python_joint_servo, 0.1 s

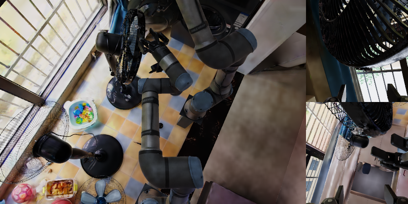R joints -120 -102 -48 -163 154 28, 415 -443 1209, 19 92 -33, -96 10 -26, 62. L joints -152 -120 -72 10 123 -168, 400 -391 1119, 88 -48 -4, 47 85 24, 61. Camera 113 80 1929, 12 -23 -97, -89 -46 0
right.servo_j([-2.090, -1.776, -0.834, -2.842, 2.683, 0.491])
right.gripper.move(0.062)
left.servo_j([-2.648, -2.095, -1.265, 0.167, 2.149, -2.933])
left.gripper.move(0.061)

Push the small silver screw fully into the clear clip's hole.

right.servo_j([-2.093, -1.782, -0.824, -2.850, 2.680, 0.486])
left.servo_j([-2.654, -2.084, -1.277, 0.173, 2.154, -2.933])
